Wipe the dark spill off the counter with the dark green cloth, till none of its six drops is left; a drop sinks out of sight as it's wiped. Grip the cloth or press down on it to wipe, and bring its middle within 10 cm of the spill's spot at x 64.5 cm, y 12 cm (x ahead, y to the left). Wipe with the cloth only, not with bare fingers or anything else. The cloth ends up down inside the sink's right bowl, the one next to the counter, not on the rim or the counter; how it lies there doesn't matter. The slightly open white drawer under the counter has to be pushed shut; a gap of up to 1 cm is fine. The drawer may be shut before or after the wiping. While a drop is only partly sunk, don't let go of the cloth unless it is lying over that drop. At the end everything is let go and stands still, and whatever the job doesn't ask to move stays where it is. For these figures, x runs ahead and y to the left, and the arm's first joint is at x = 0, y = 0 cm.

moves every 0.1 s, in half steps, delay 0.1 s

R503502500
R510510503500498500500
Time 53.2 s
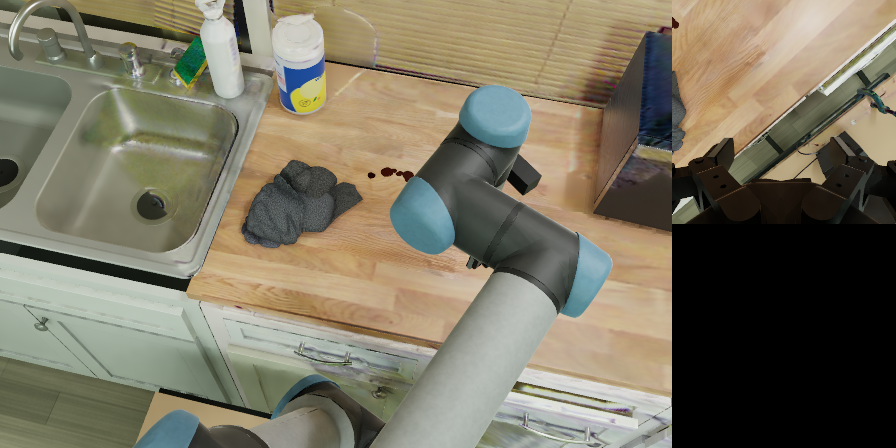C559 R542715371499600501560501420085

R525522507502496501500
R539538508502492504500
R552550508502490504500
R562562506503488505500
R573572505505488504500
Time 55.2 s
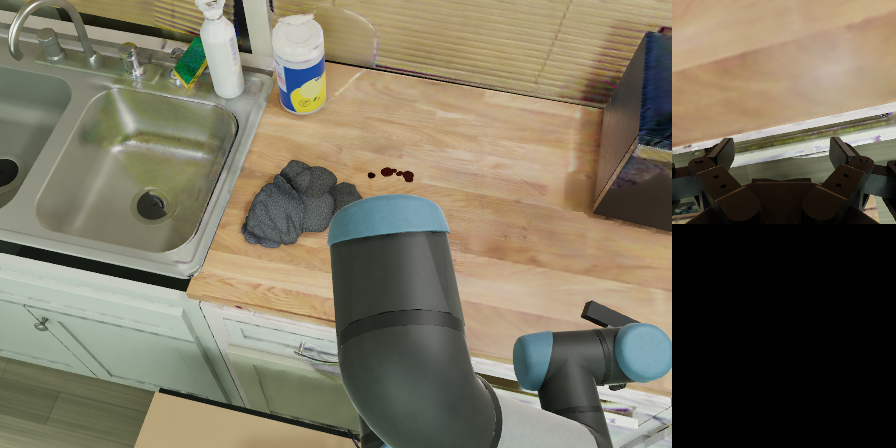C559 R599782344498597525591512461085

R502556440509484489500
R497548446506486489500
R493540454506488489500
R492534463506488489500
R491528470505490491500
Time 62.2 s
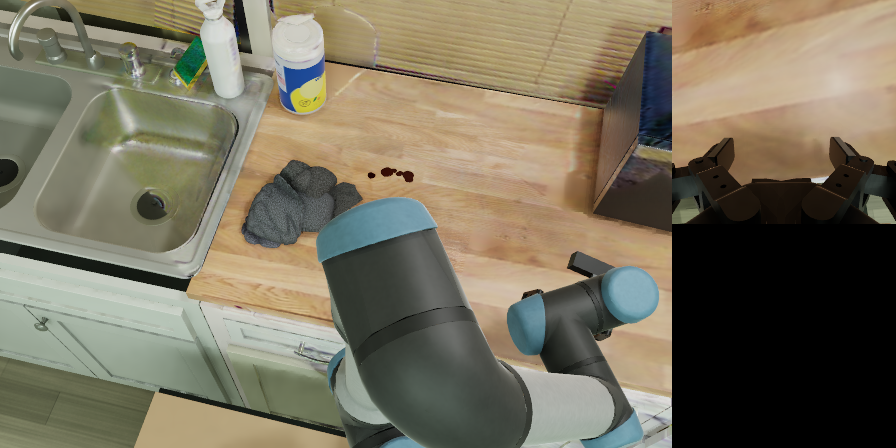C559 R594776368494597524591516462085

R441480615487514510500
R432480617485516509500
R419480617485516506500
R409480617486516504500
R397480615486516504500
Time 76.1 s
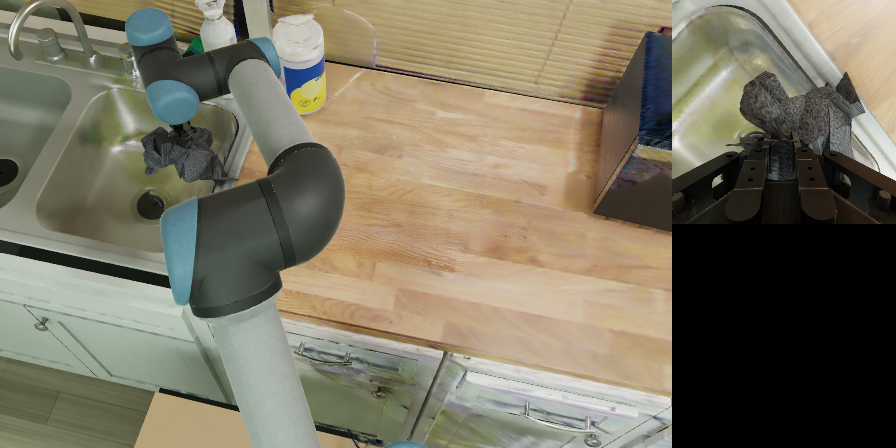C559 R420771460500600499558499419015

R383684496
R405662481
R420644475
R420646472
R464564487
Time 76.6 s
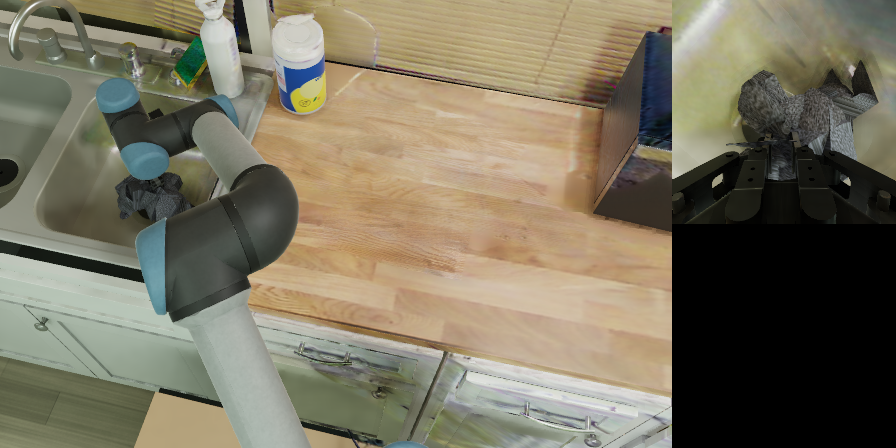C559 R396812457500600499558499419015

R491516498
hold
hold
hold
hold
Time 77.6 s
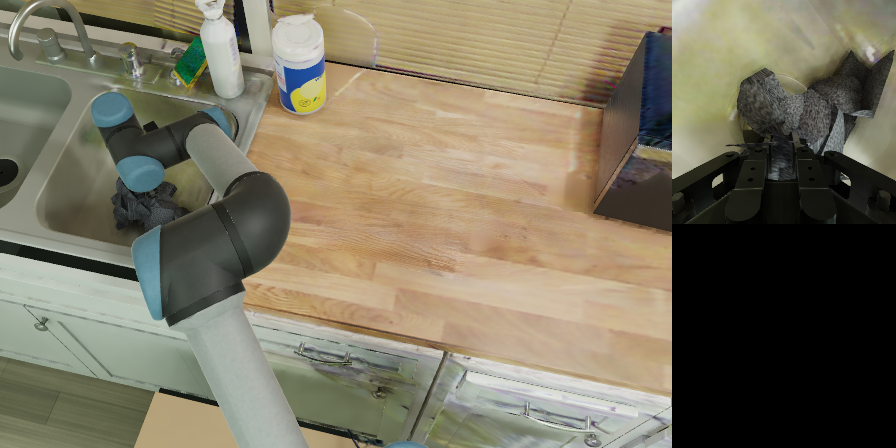C559 R393817456500600499558500419021

R500496500500500500540
R500494500500500500540
R500494500500500500535
R500484500500500500523
R500476500500500500512
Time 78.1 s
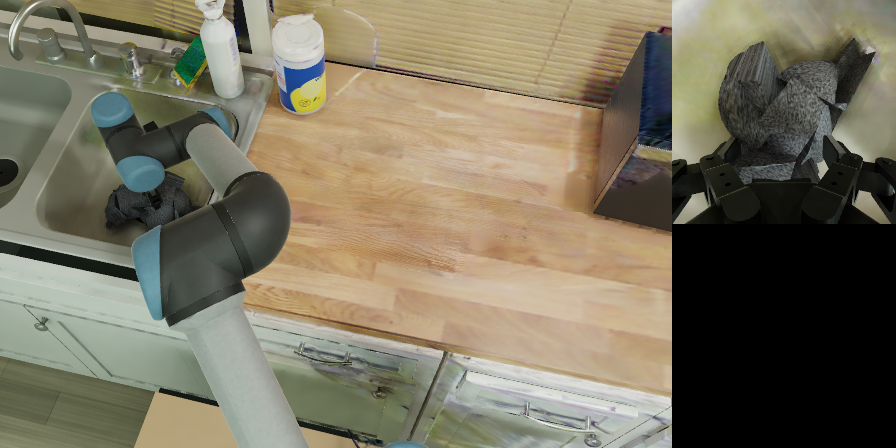C559 R393817456500600499558499419079

R500452500
R500432503
R503398500
R504378498
R509362492
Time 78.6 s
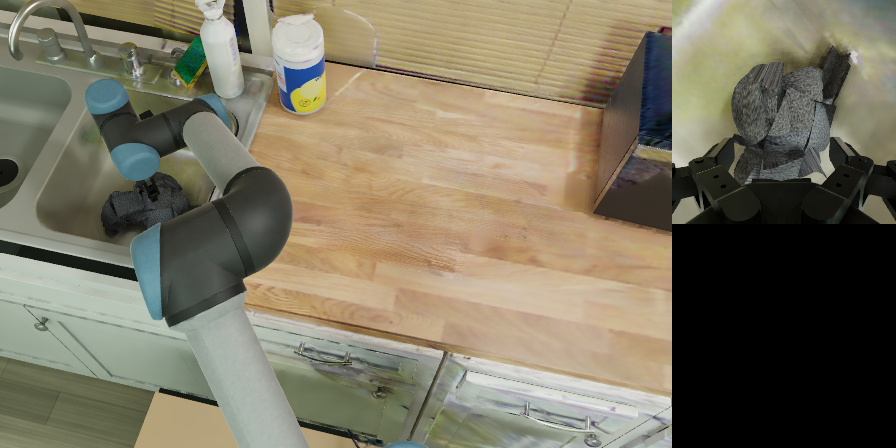C559 R393805455500600499558499419085

R512360489
R514364486
R513372487
R509418492
R505458497
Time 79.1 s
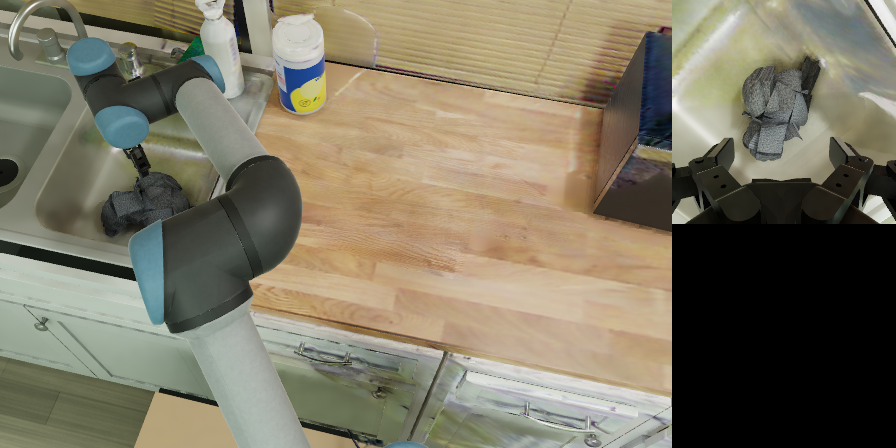C559 R396778453500600499558499419085

R502488501
R502488501
R502488501
R502490501
R502494501
hold
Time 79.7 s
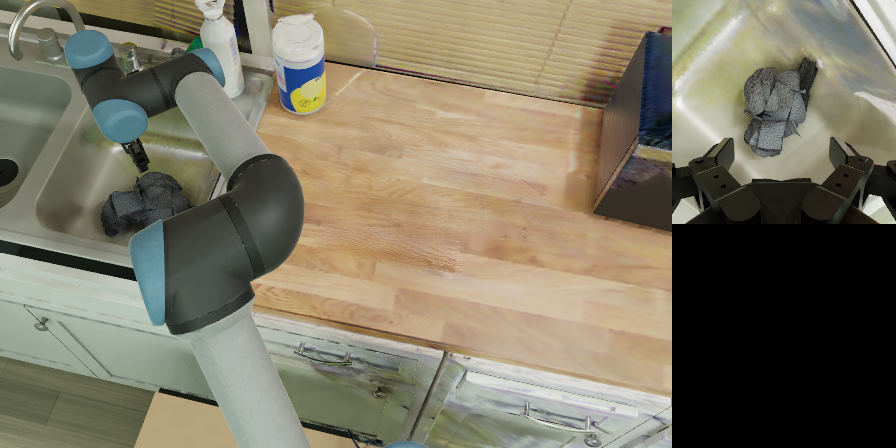C559 R396775453500600499558499419085

hold
hold
hold
hold
hold
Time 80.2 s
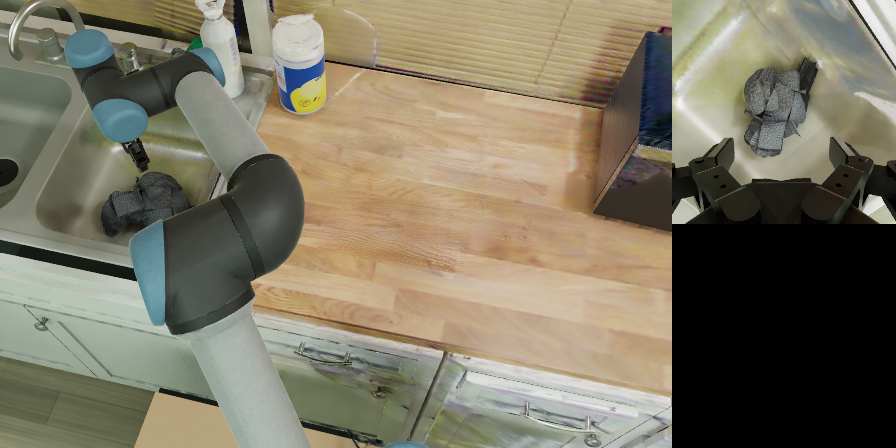C559 R396775453500600499558499419085

hold
hold
hold
hold
hold
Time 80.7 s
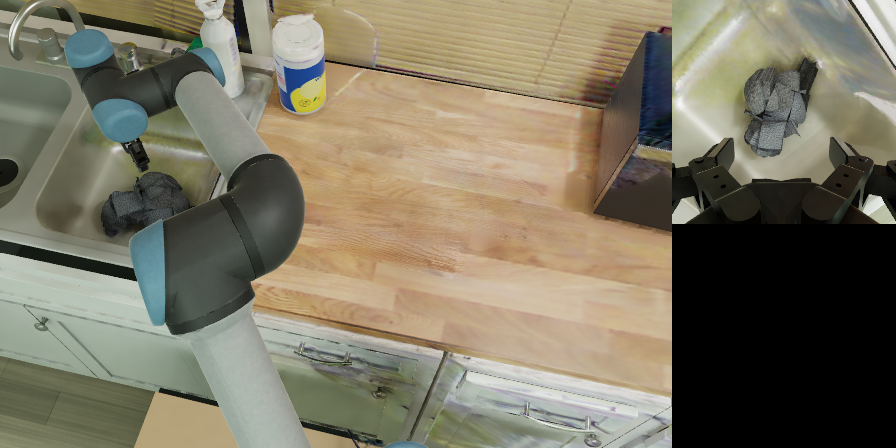C559 R396775453500600499558499419085

hold
hold
hold
hold
hold
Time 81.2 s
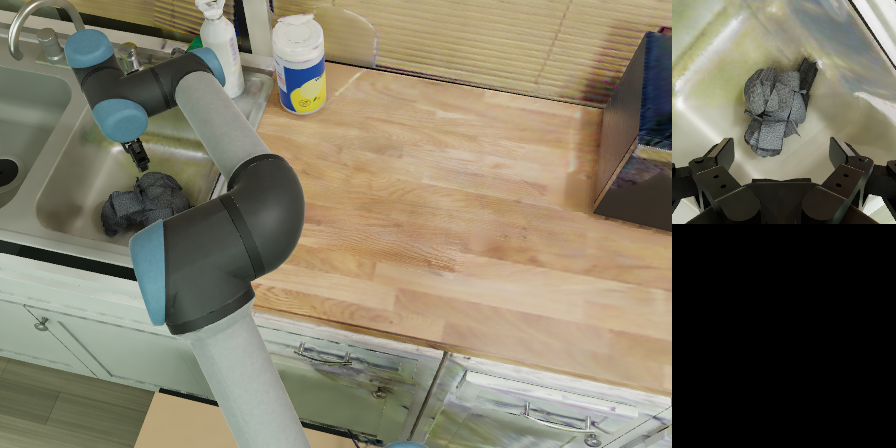C559 R396775453500600499558499419085

done
